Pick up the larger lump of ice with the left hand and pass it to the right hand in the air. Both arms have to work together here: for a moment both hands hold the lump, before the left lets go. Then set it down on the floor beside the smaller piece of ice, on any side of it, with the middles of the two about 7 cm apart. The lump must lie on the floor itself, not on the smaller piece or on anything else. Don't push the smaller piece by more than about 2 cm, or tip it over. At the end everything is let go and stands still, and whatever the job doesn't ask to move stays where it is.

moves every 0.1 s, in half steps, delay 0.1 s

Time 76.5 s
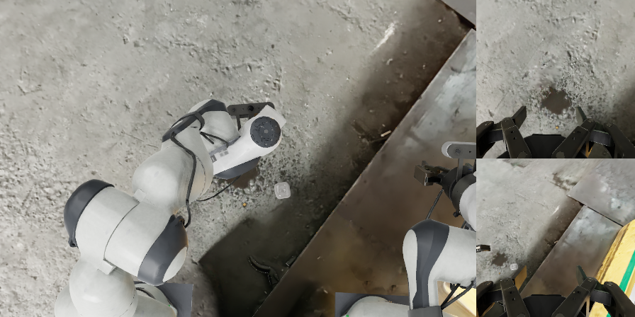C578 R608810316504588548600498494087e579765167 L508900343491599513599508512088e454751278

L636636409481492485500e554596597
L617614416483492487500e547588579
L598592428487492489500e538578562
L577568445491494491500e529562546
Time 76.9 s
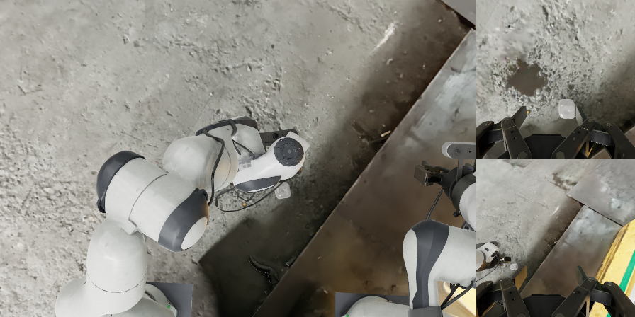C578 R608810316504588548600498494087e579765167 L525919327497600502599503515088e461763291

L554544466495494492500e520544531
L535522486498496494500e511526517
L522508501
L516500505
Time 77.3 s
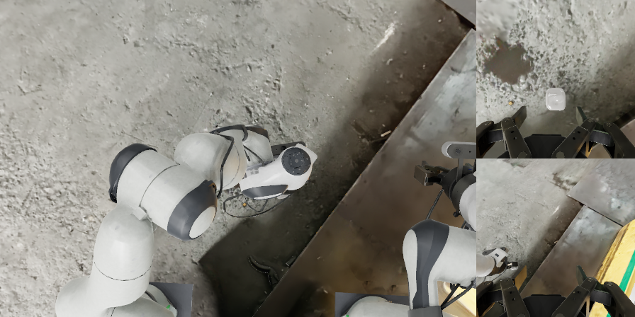C578 R608810316504588548600498494087e579765167 L530924322499600499599501517088e464768295

L514498505
L512500503
L512500501
L510500501
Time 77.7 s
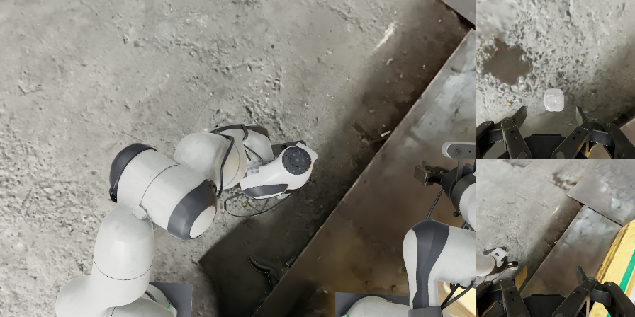C578 R608810316504588548600498494087e579765167 L531924323500600499598501517088e464769295

L508502499
L504502500
L502504500
hold
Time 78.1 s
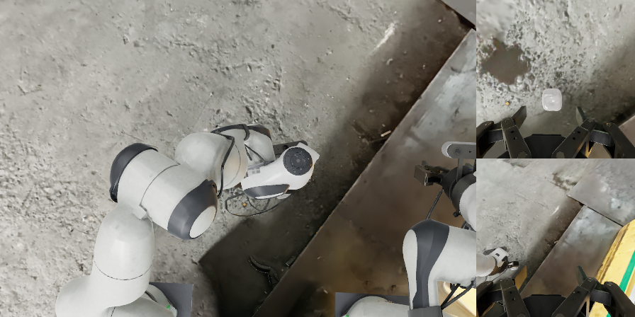C578 R608810316504588548600498494087e579765167 L532924323500600500598500518088e464769295

hold
hold
hold
hold
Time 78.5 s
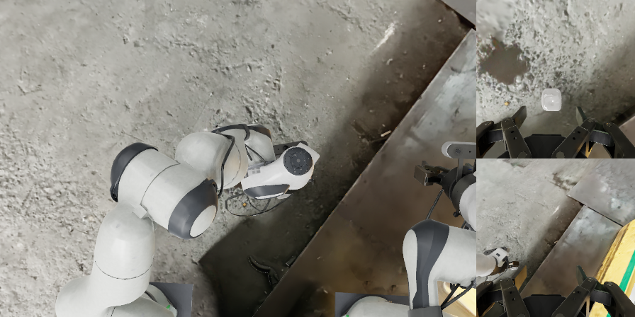C578 R608810316504588548600498494087e579765167 L532924322500600500598500518088e464769295

hold
L498518500500500500485
L496536500500500500485
L496538500500500500486
L496546502
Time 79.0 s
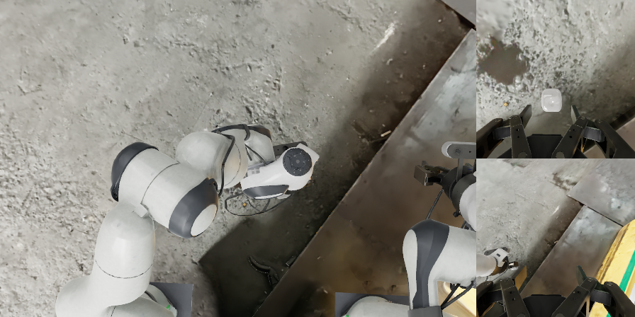C578 R608810316504588548600498494087e579765167 L532926322500600500598500518073e465770296

L498544502
L500540504
L500534504
L500526506
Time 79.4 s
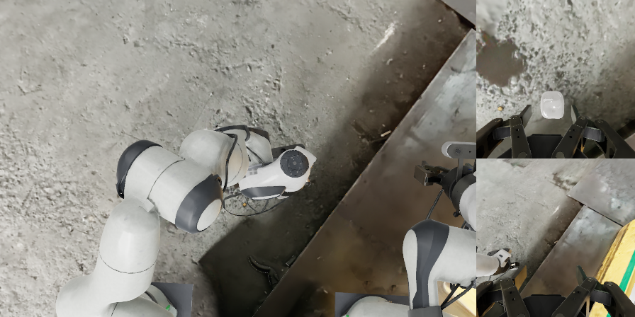C578 R608810316504588548600498494087e579765167 L531933322501600499598499518073e466775299

L500522506
L500520506
L500520506
L500520506
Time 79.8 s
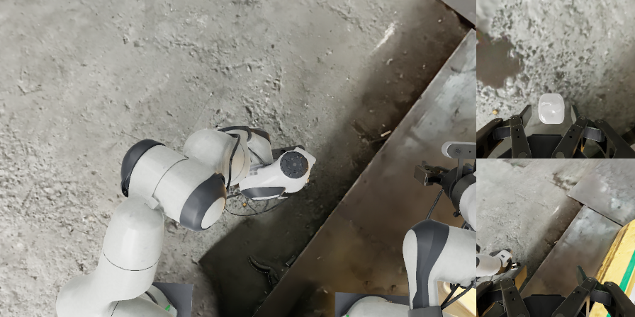C578 R608810316504588548600498494087e579765167 L532936322501600499598499518073e468777299

L498514506
L498510506
L498504506
L498502506
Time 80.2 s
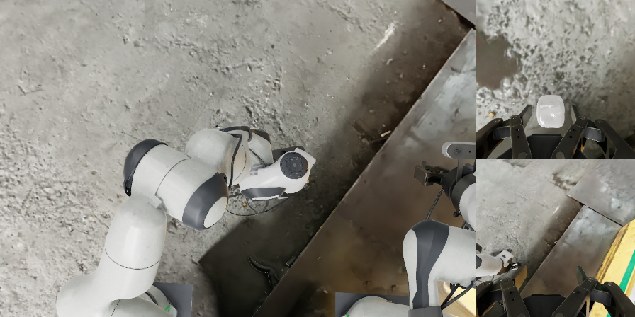C578 R608810316504588548600498494087e579765167 L532938322501600499598500518073e469779300

L498502504
L498502504
hold
hold
hold
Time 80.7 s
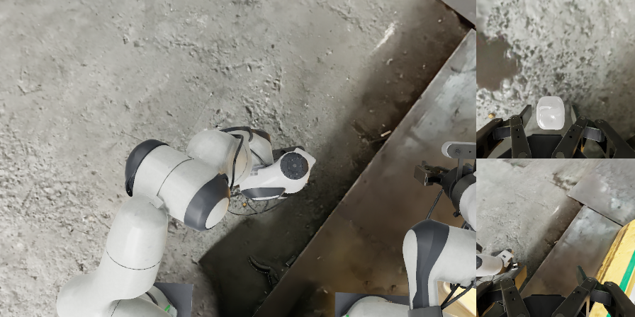C578 R608810316504588548600498494087e579765167 L532938322500600499598500518073e469779300

hold
hold
R482520507494504506500 L498498500500500500460
R465542512489510513500 L498498500500500500460
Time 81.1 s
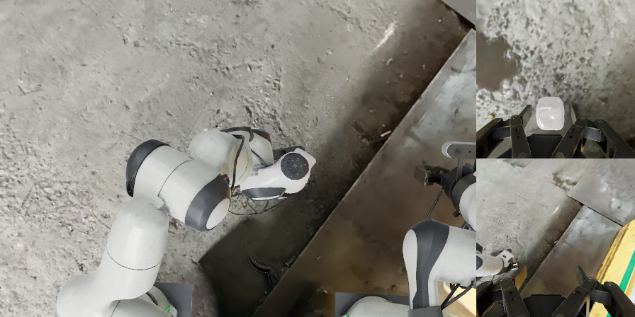C578 R608811316504588547600498494087e579764168 L532938323500600500598500518071e470779300

R445562520483516521500 L498498500500500500460
R434572526481518523500 L498498500500500500460
R432570530481518523500 L498498500500500500460
R432568534482518525500 L498498500500500500460
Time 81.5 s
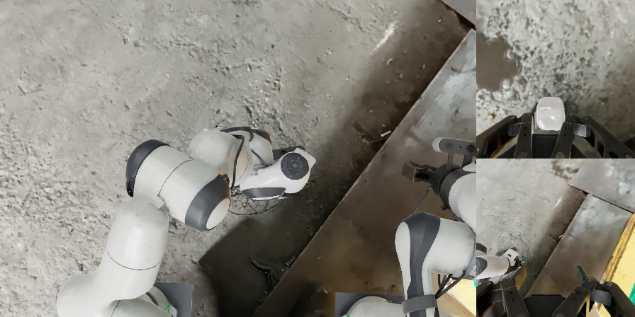C578 R602819317499591541599506487087e580761171 L532938323500600500598500518045e470779300

R430568535480518525500 L498498500500500500460
R434564532482518525500
R432564534480520525500
R432564534480520527500
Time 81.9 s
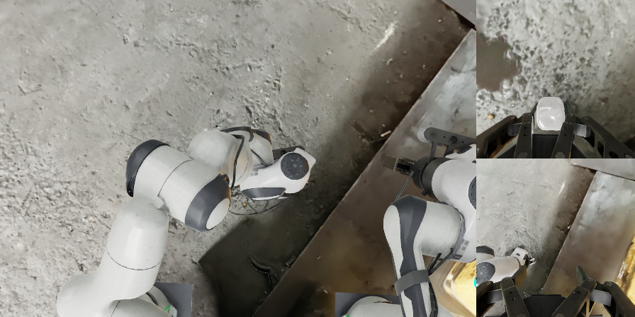C578 R592831320490595531595518476087e583752181 L532938323500600500598500518045e470779300

R436556534482520525500
R436556536480520525500 L498488500
R432556538480522525500 L498476500
R438548536481518523500 L498472500
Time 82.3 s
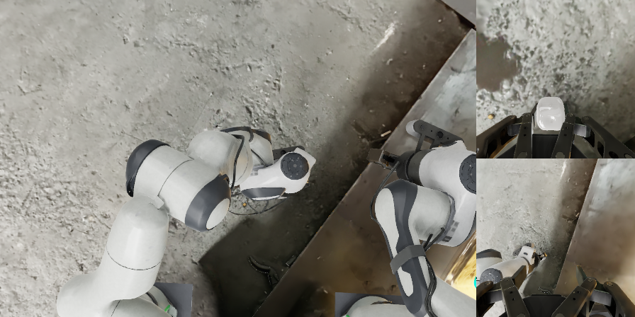C578 R583841323480595522590527465087e586746192 L532938323500600500598500518045e469779299

R436552538480520525500 L496456500500504494490
R432556538478522527500 L494442498499506488490
R442548536481520523500 L492442495499506488490
R442552536480520525500 L484436495499508484490
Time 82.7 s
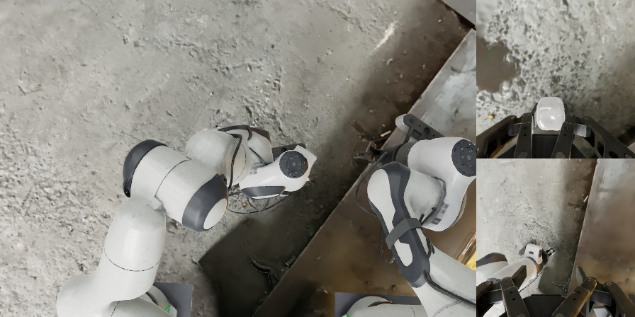C578 R575848325471594516583533455087e588741203 L533934324504600501598496517045e468777299

R438554538478522527500 L480430495499512480490
R448542533481520523500 L482440493499512482490
R446548536479520523500 L476436496499512478490
R440552538478524527500 L476432500498514472490
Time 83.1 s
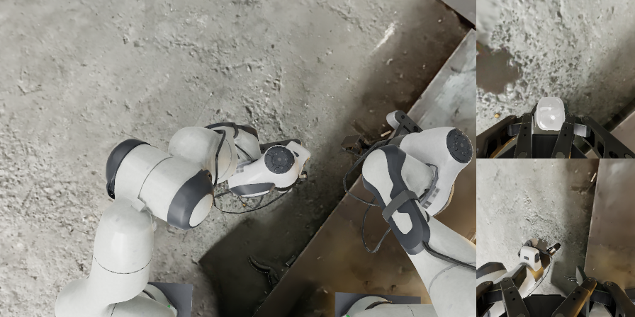C578 R566857328459591509573538443087e589738218 L532926326515599501598485513045e459772299

R450542533481520523500 L480442497499512478490
R448548535479520523500 L474440502498514474490
R444552536478522527500 L474438506500514470490
R434556536474524532500 L475432510502516466490
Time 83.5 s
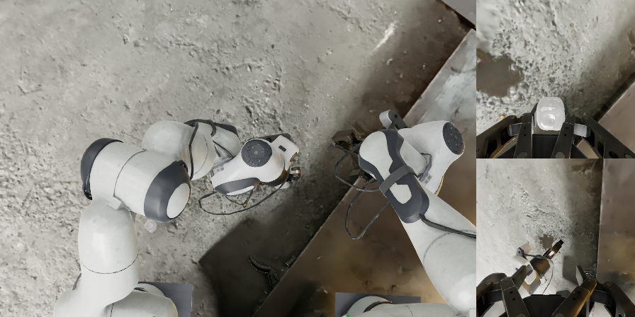C578 R560864330450586505562540432087e589737229 L530920327526596499596474509045e448769301

R432562534472524536500 L469432514502516462490
R432562534470522536500 L467434518499518460490
R434560534472522538500 L471438520499518458490
R436556536472524538500 L477442523497518456490
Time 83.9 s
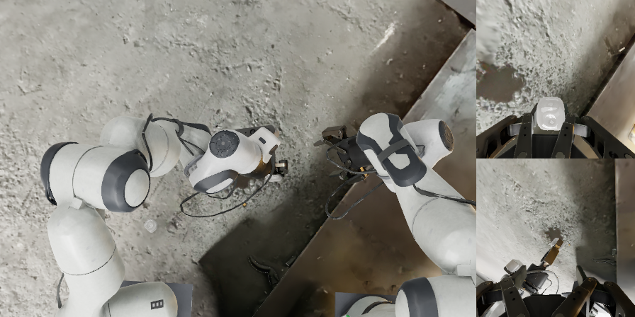C578 R550872333436577501544538419087e587738245 L524911331541591498591459501045e429770302

R438554534472524538500 L482446527497516454490
R440550532472524538500 L488448529497516456490
R442546532474524538500 L490448533497514456490
R444542532474526538500 L494450532497514460490
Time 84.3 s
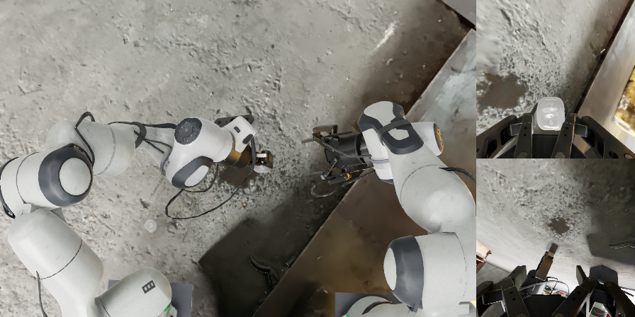C578 R539881335422562500523530407087e585744262 L516904336557582494582443494045e401781300

R448540529474526538500 L494450536500512464490
R450536527474526538500 L500454536500508472490
R450534527474526538500 L504456534500506476490
R452530525473526540500 L510464523499506482490
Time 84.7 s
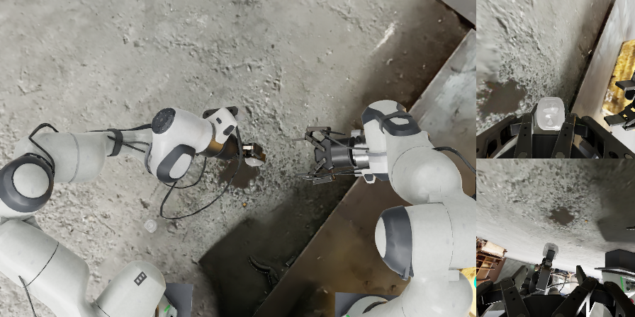C578 R532887338412547504506519402087e584751275 L512901341566574492574433492045e385792296

R452528525473526540500 L515470515499506488490
R455524523472526538500 L517472509499504490490
R459520523474526536500 L516474507499504492490
R447516523482518525500 L512476505499504492490
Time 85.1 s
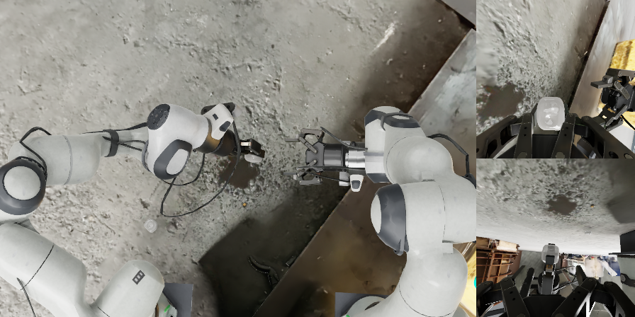C578 R526891339406533510492507401087e584758284 L512900342568573491572431491045e382796295

R441512522489510515500 L512478505499504492490
R441506522493504508500 L508480505500502494490
R445502522496502506500 L504486504
R453504519 L502494500
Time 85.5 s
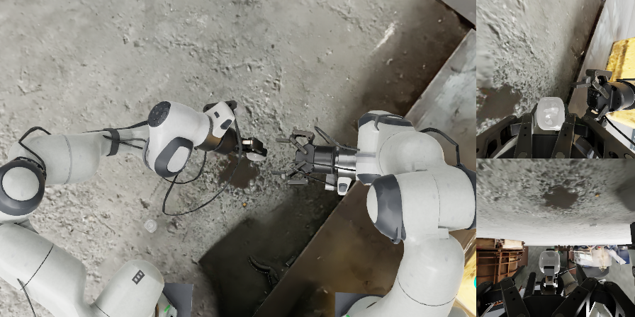C578 R518894341404526513487501401087e584763289 L514897343569571490571430490045e382797295

R459508517
R465512512
R473512512
R475512512
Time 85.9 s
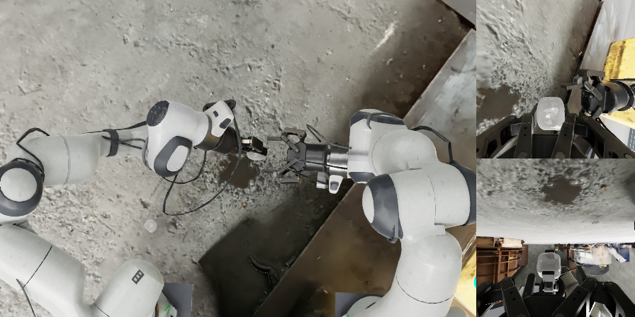C578 R514894341404525513487501401087e582765290 L514897343570570490570429490045e381797295

R477510512
R475510512
R473510512
R477510512
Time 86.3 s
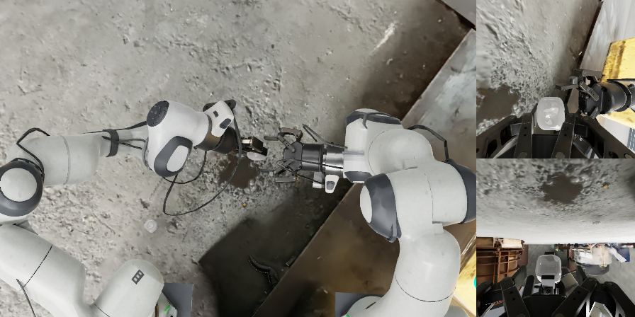C578 R511895342404525513487501401087e581765291 L514897343570570490570429490045e381798295

R483508509
R489506509
R491506509
R493504508
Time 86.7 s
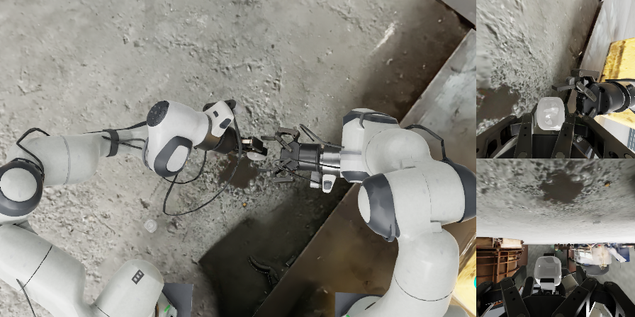C578 R510895342404525513487501401087e581766291 L514897343570570490570429490045e381798295

R493504508
R492504507
R492504505
R496502502
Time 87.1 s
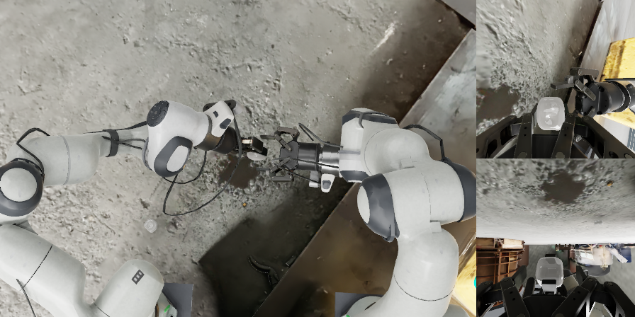C578 R509896343404525513486500401087e580766291 L514897343570570490570429490045e381798295

hold
hold
hold
hold
R502500500500502500460
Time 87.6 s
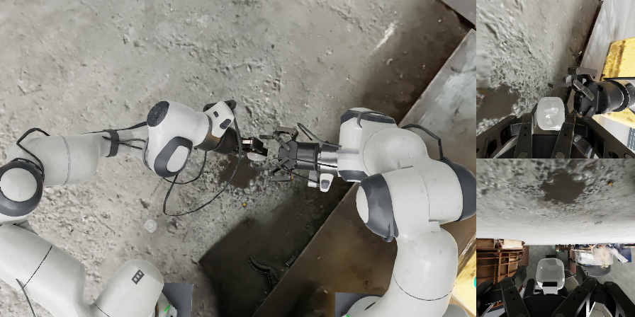C578 R509896343404526513486500401087e580766291 L514897342570570490570429490045e381798295

R502500500500502500460
R502500500500500500460
R502500498500500500460
R502500498500500500460
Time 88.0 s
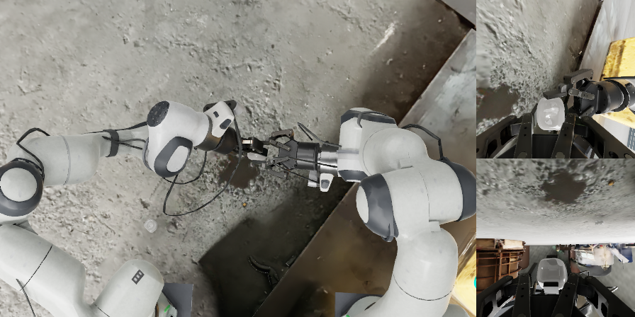C578 R509896343404526514486500401047e580766291 L514897342570570490570429490045e381798295

R502498498500500500460
R502498498500500500460
R502498498500500500460
hold
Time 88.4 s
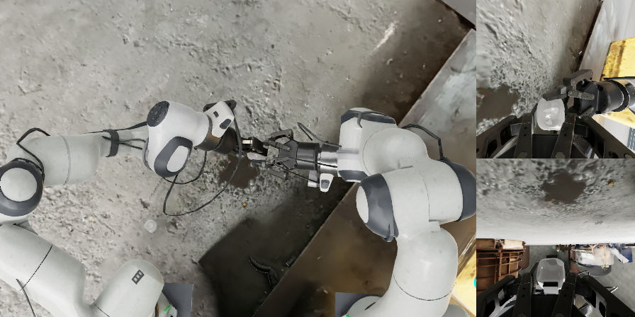C578 R509896343404526514486500401046e580766291 L514897342570571490570429490045e381797295

hold
hold
hold
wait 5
L496498502500500500524
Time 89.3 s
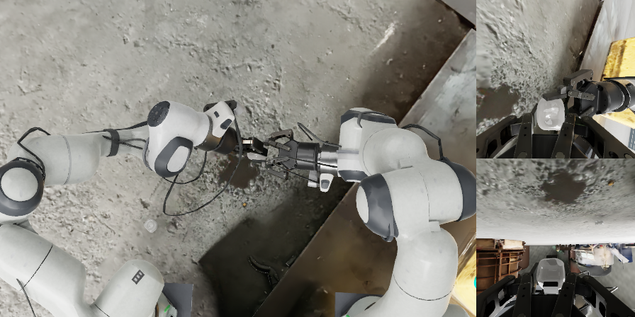C578 R509896343404526514486500401046e580766291 L514897342570571490570430490045e382797295

L494498502500500500524
L484488503500500500524
L476480506500500498516
L456462505
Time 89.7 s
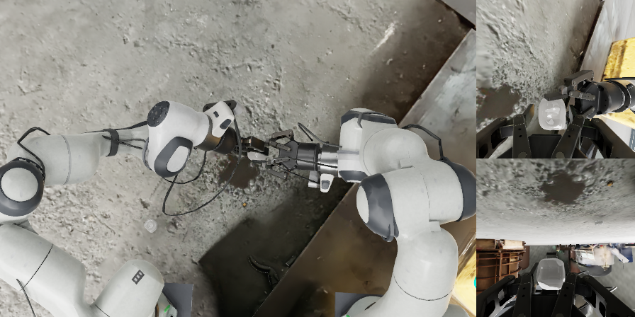C578 R510897343404526514485499401046e580766291 L513897343569572491571430490069e380796293

R498496500 L438446504
R482498493502498498490 L420438501
R465502486 L410438500
R451504481502496496490 L408440498
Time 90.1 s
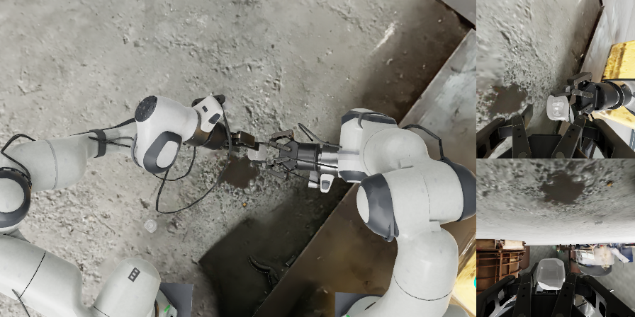C578 R509896343404526514486499401046e580766291 L505892345569572491571430491069e376794288

R432508474502496494490 L410444498
R420510469503494492490 L412446498
R412512466505494490490 L414446502
R432510474505496492490 L436454500502504494500
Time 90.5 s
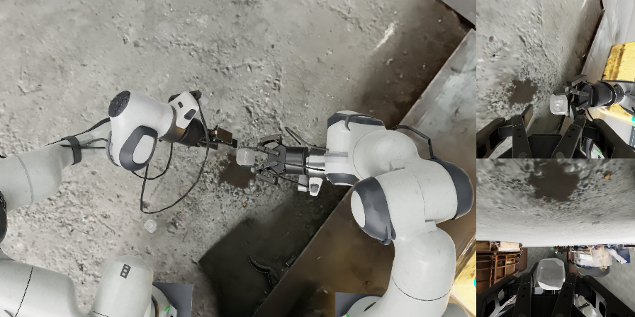C578 R500898339405528511488499401046e576766291 L490886345568572490572431492069e368793276

R430510474505494492490 L436456502502504494500
R428510477505494492490 L432454504502504494500
R418510477507494490490 L422452507502504494500
R429508485507496492490 L433456510504502494500
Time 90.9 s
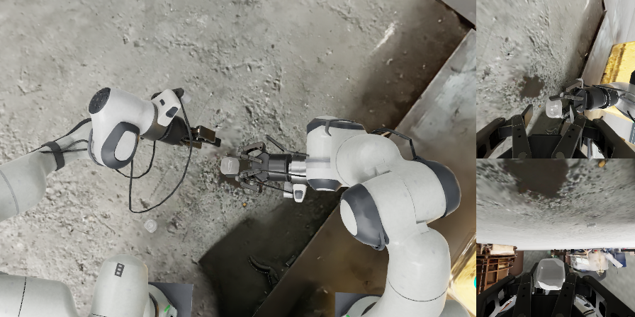C578 R488900333406532508492500400046e570766289 L478883345568573489572431492069e363791266

R423510483507494490490 L425456513503502492500
R419512481507492488490 L421456515503502492500
R411514480507490488490 L413454518503502492500
R423512485505492490490 L427456519505502492500
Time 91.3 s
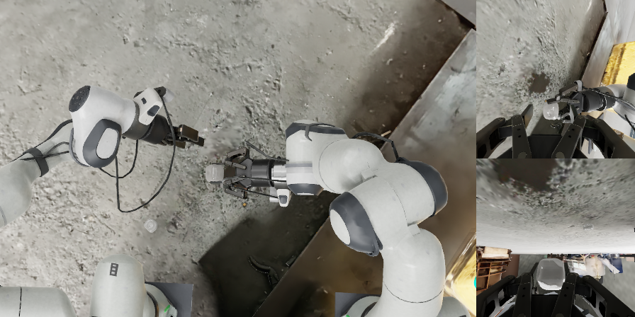C578 R478901328407537505496502400046e565766287 L467880345567573489573432493069e361791258

R421516483505492490490 L423454521505502492500
R419520483505492488490 L419454519505504490500
R409526480505490486490 L411452520505504490500
R421524485503492488490 L425456521505502490500
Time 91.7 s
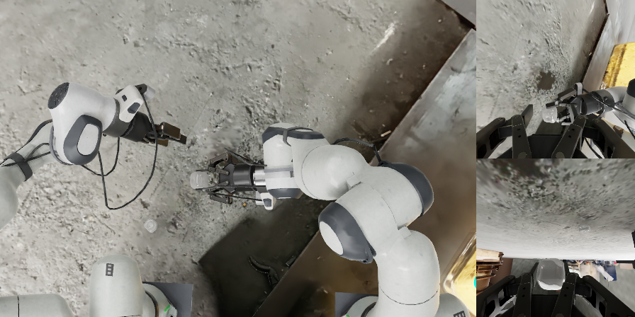C578 R469902324410543501501504400046e560766285 L457878346567573489573432493069e360790252

R415530483501492486490 L421456519505502490500
R411534484501490484490 L419456517505502490500
R403538480501488482490 L409456518505502490500
R415536483501490486490 L423458519507502490500
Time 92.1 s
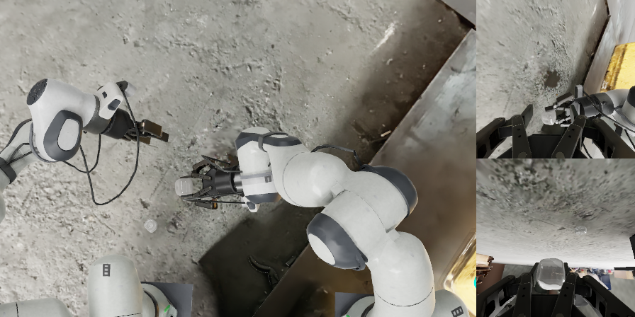C578 R457904319414551497508506400046e553767283 L444875347566574488574433493069e359790247

R415538479501486484490 L419458517507502488500
R415544479503482480490 L415458516505502488500
R408546478502480476490 L405456516505502488500
R421540485503484482490 L421460517507502488500
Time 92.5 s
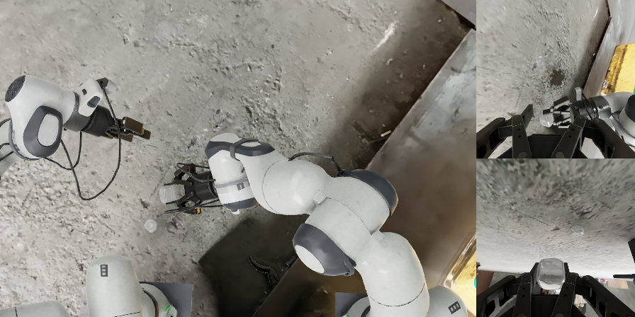C578 R447907315419558492515506401046e547770281 L435873348566574488574433493069e359789244

R421542485503484482490 L417460515507502488500
R425546485505482478490 L413462514507502488500
R423550485504482476490 L403462512505502488500
R433544490505486480490 L419464511505502488500
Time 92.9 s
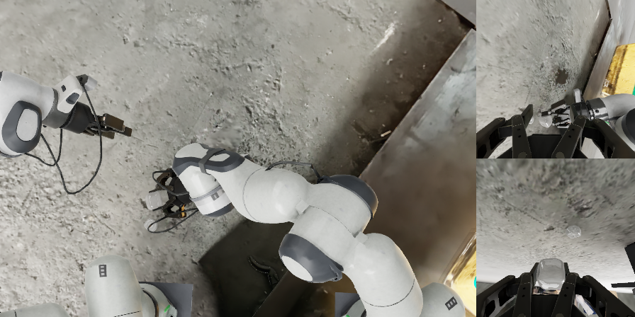C578 R437911310428568484526505404046e539775278 L421871349566574488574433492069e359789242

R435546490505486480490 L417466511505502488500
R439552492507482478490 L412468510507502488500
R437556492506480474490 L402468510507502488500
R448548497507486480490 L420472507505500488500
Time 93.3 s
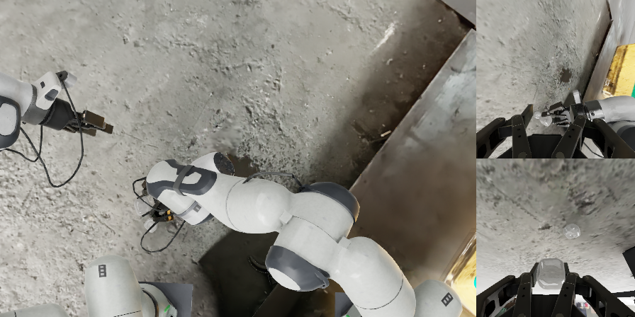C578 R429914307438576480535504407046e532779274 L410868351566574488574433492069e359789241

R441558492506482476490 L416474505505500486500
R439568486506476472490 L412476504505500486500
R449562491504480476490 L428482503505502486500
R451572493503486484490 L438486502505502486500
